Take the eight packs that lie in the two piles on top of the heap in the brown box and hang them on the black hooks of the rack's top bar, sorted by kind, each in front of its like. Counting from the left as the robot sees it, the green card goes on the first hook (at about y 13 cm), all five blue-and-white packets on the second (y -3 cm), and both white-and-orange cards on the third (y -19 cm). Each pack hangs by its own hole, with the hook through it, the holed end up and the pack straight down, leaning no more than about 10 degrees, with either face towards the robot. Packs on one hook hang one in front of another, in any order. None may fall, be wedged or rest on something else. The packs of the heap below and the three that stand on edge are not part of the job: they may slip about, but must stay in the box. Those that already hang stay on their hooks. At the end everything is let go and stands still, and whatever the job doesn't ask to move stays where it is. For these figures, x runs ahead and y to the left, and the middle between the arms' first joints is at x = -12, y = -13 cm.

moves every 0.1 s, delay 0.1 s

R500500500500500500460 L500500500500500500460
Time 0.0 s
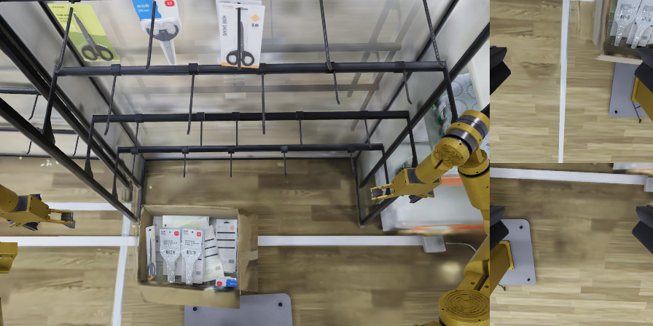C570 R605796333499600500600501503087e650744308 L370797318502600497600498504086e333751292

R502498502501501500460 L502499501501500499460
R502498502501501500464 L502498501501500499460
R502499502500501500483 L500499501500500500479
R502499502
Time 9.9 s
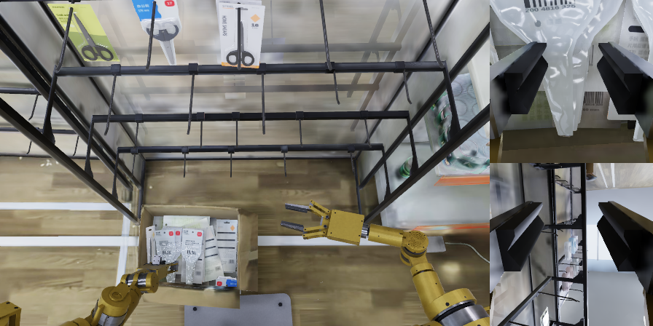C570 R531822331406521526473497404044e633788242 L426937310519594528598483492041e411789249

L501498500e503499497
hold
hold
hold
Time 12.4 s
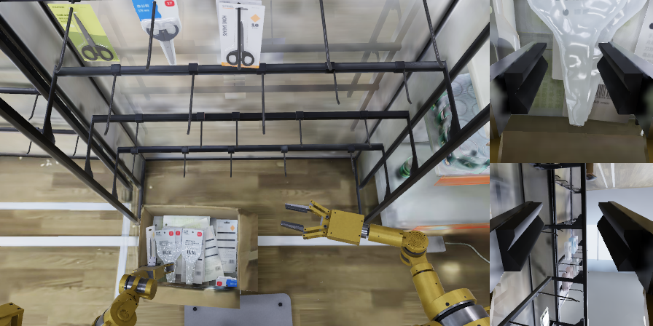C570 R531822331406521526473497404044e633788242 L421937309514595527599485501041e408790244

Le496501498
hold
hold
hold
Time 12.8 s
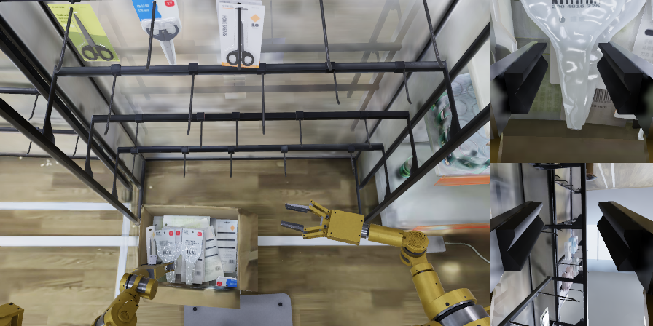C570 R531822331406521526473497404044e633788242 L422937310514595527599485501041e408790245

hold
hold
hold
hold
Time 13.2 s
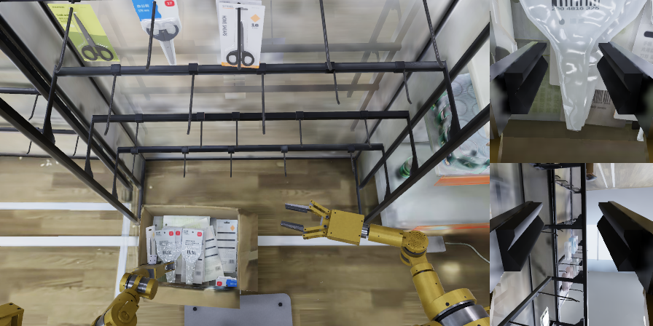C570 R531822331406521526473497404044e633788242 L422936310514595527599485501041e408790245

L500501499
L501502499
L501503499
L500503500
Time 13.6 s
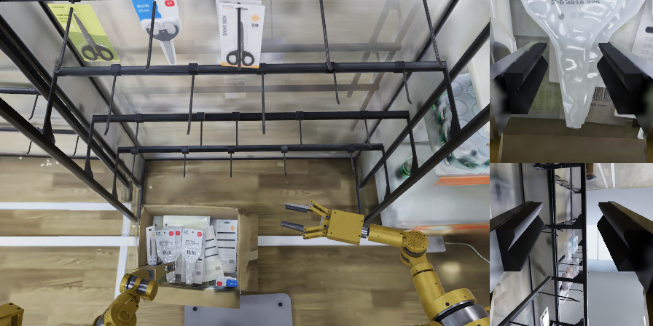C570 R531822331406521526473497404044e633788242 L422938308514595526599485501041e407790245

L499503500
L500502501
L501502501
L501502500
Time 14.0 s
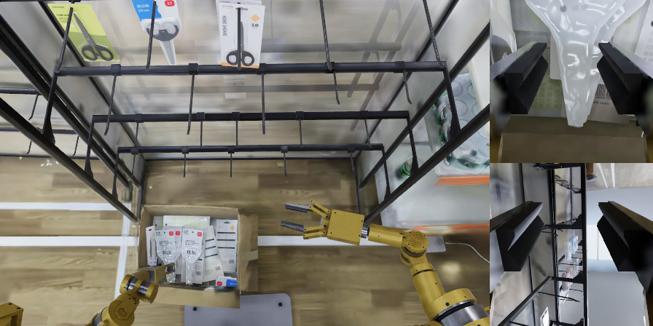C570 R531822331406521526473497404044e633788242 L422939308514595526599485501041e406791246

L500502500
L500502500
L500502501
L500502501
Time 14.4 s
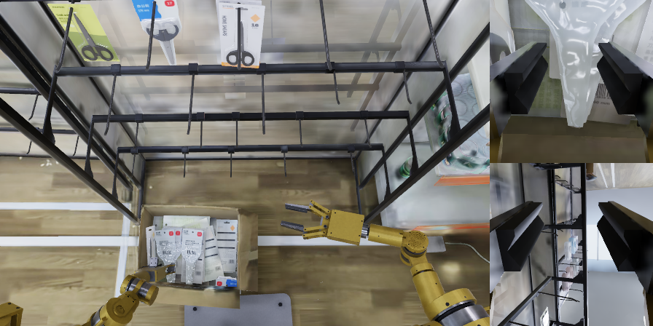C570 R531822331406521526473497404044e633788242 L422940308514595526599485501041e405791247

L500502501
L500502501
L501502501e490502503
L500503500e489502503
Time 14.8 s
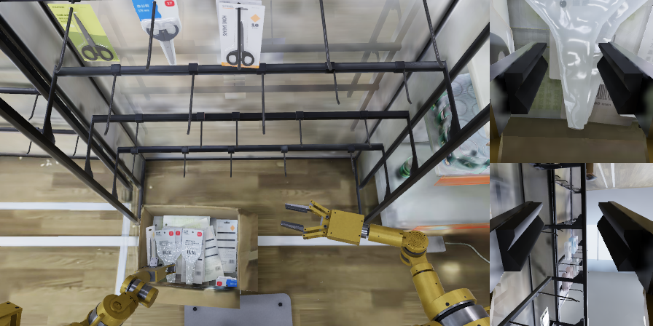C570 R531822331406521526473497404044e633788242 L423940309514595527599484503041e403791248

L499503499
L500503499
L500500500
L500500500
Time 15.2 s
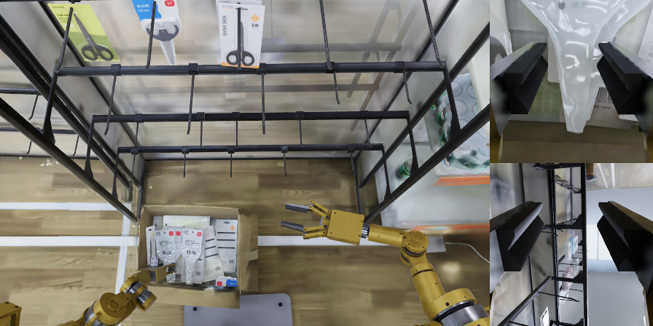C570 R531822331406521526473497404044e633788242 L422941309514595527599485501041e401792249

L502499500
L501498500
hold
hold
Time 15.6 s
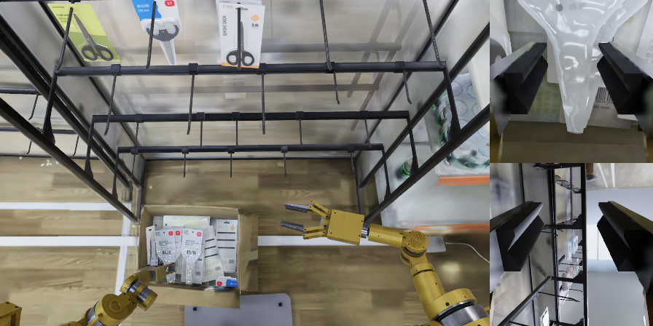C570 R531822331406521526473497404044e633788242 L423941309514595527599485501041e401792249

hold
hold
L500501500
hold
L500502500
